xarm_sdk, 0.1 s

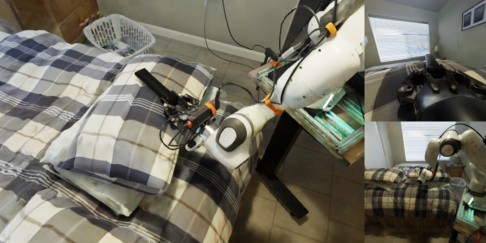R 597 -202 280, 23 -96 13, -97 -24 -8, 48. Camera 908 390 1028, -32 -51 -80, -85 53 0
arm.set_servo_cartesian([596.7, -201.5, 280.1, -31.5, -81.5, 135.3])
arm.set_gripper_position(463)

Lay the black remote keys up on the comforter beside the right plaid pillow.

arm.set_servo_cartesian([598.4, -200.6, 283.3, -31.1, -81.3, 135.0])
arm.set_gripper_position(76)
